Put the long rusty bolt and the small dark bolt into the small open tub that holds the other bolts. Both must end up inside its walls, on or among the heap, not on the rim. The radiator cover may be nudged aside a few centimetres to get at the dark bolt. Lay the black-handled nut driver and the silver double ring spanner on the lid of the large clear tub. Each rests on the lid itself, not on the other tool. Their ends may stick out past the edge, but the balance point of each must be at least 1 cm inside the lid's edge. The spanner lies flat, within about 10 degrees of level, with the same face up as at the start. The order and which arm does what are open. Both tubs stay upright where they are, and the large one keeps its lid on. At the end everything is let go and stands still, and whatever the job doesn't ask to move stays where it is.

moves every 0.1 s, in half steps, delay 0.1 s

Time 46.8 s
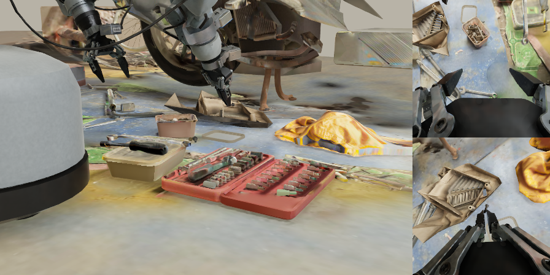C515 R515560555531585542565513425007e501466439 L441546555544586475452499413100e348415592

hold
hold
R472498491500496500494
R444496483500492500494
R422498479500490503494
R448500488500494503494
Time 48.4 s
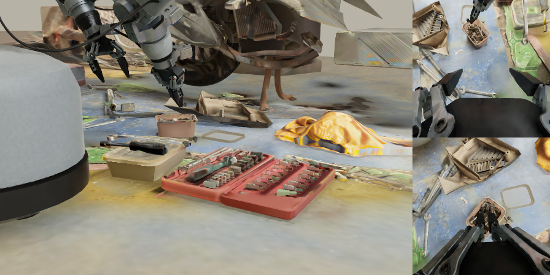C515 R482558545525585546575513435007e494472429 L441546555544586475452499413100e348415592

R447510485500494500494
R455510488
R469504495
R481512499500498503494
R492518501
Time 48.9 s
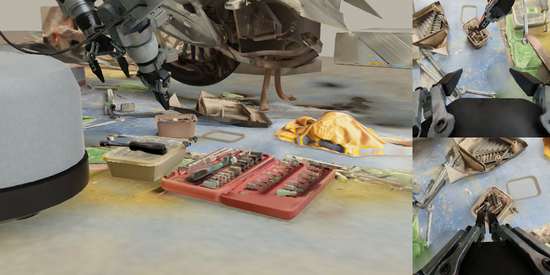C515 R474561542523585547577513437007e492474428 L441546555544586475452499413100e348415592

R494520498
R491518499
R490516500
R490516500
R490516500
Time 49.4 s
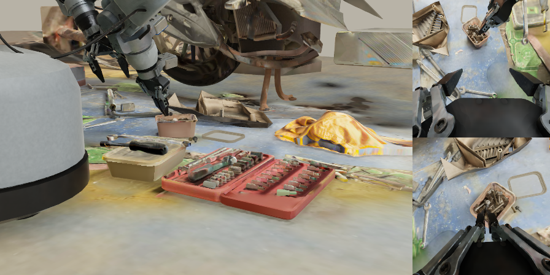C515 R473565542523585547577513437007e491474428 L441546555544586475452499413100e348415592

R492512501500498500494
R493506500
R494502501
R494500501
R494500501
R496500502
R496500502
R496500502
R494500501
R494500501
R496500502
R496500502
R496500502
R496500502
R496500502500500500514
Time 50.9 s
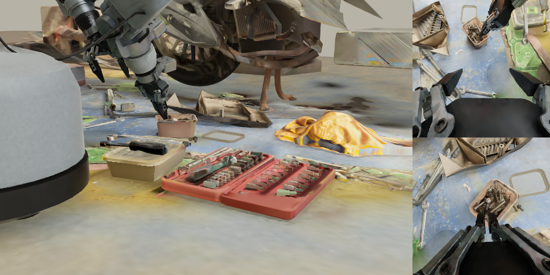C515 R472566542523585547577513438008e491474429 L441546555544586475452499413100e348415592

R497500500500500500510
R500500500500500500507
hold
hold
hold
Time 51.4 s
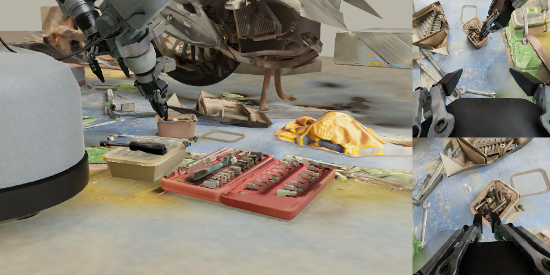C515 R472566542523585547577513438016e492473427 L441546555544586475452499413100e348415592

R497462476500500500507
R493424454500500500507
R510424454502498501524
R531442463503498502521
R553460466502500501533e523476446
R556466473500500500524e519478452
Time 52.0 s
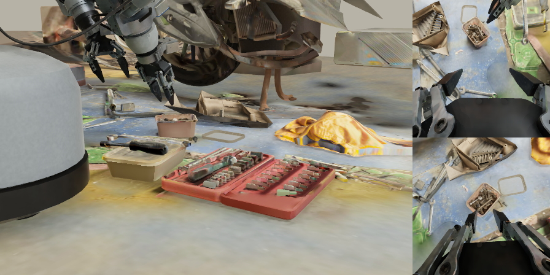C515 R477552531522585547578513439047e497469417 L441546555544586475452499413100e348415592

R532480486500502500514
R526484487501502498524
R531482483502500501521
R538484480500500500514
R526488491
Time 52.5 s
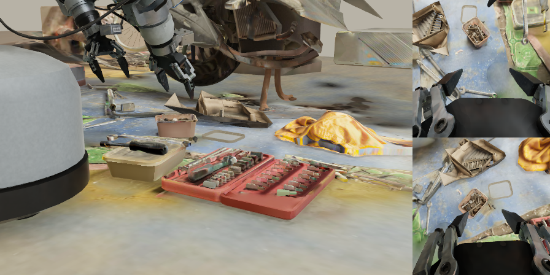C515 R486548526523586547577513438081e500465409 L441546555544586475452499413100e348415592

R513490495500500500520
R517490493500500500520
R523488492501500498514
R517490493
R515492493
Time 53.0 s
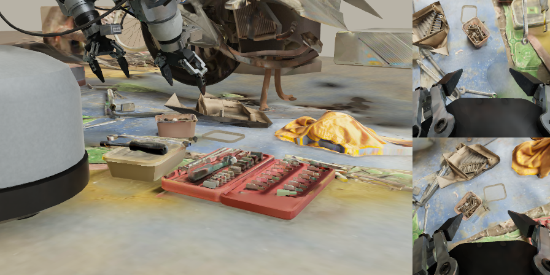C515 R489546524523585547578513438101e503462406 L441546555544586475452499413100e348415592

R516492494
R516492494
R513492495
R508494499
R504496501
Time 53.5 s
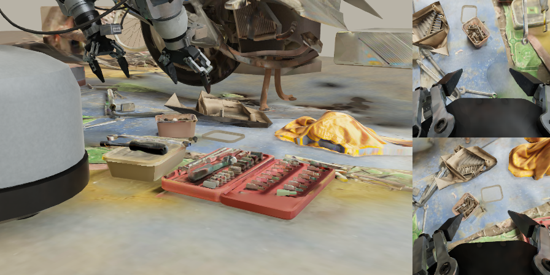C515 R492545523523585547578513438101e504460404 L441546555544586475452499413100e348415592

hold
hold
hold
hold
hold
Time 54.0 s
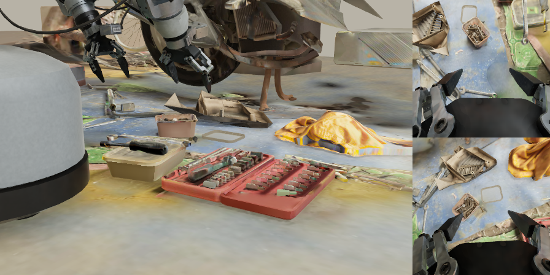C515 R492545523523585547578513438101e504460404 L441546555544586475452499413100e348415592

hold
hold
hold
hold
hold
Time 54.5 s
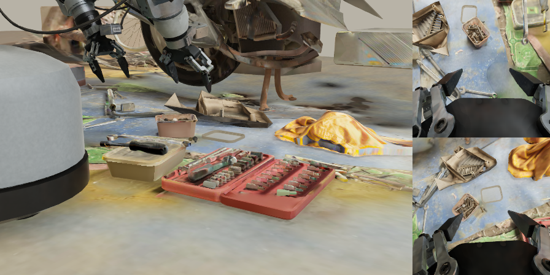C515 R492545523523585547578513438101e504460404 L441546555544586475452499413100e348415592

hold
hold
hold
hold
hold
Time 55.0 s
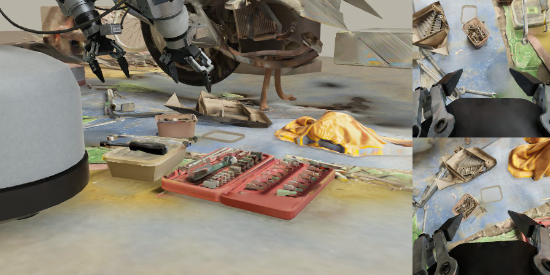C515 R492545523523585547578513438101e504460404 L441546555544586475452499413100e348415592

done
